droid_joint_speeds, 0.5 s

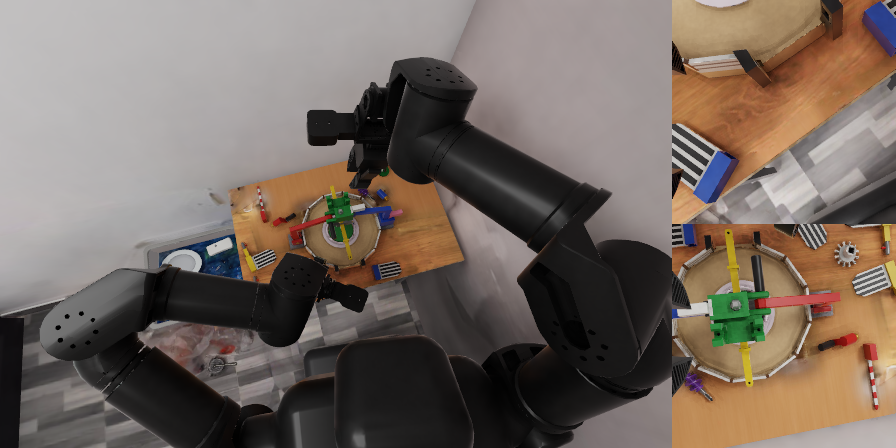R joints 19 -177 -32 -86 -98 29 66, 462 -28 301, 1 21 -98, 100 -5 0, 31. L joints -125 37 -107 -150 57 70 -36, 294 99 82, 16 -1 -99, -85 51 -14, 60. Camera 163 52 908, 31 -4 -95, -15 -99 -1

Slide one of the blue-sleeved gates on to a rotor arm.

[0.00, 0.00, 0.00, 0.00, 0.00, 0.00, 0.00, 0.67, -0.21, 0.00, -0.35, -0.06, -0.46, -0.39, -0.29, 0.36]
